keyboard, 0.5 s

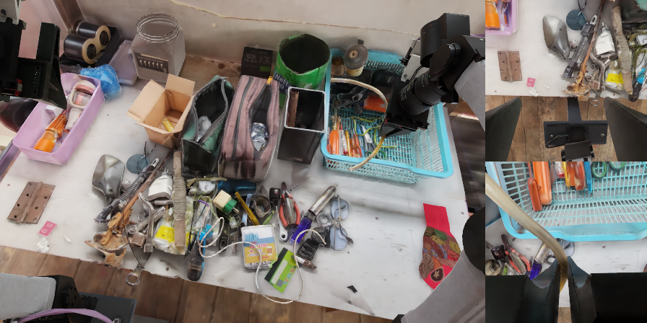R 332 513 379, 1 94 34, 96 8 -25, 7. L -300 357 310, 7 87 48, 99 -1 -13, 87. Camera 726, 4 87 50, 100 -5 0

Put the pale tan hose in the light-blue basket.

R> d41 f22 w38 k2 e12 j2 x7
